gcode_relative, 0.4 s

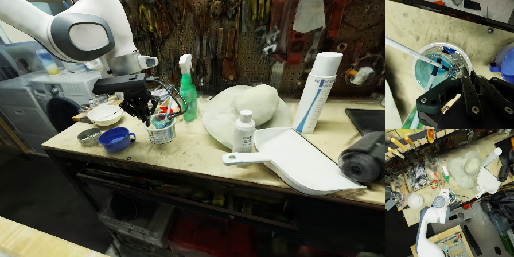R 460 -272 92, -1 -6 -100, -21 98 -6, 8. Camera 63 -571 365, 79 27 -55, 27 -96 -8

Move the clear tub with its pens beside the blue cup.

G91 G1 X-9.2 Y3.4 Z-23.2 A0.0 B0.0 C-3.5 S0.4
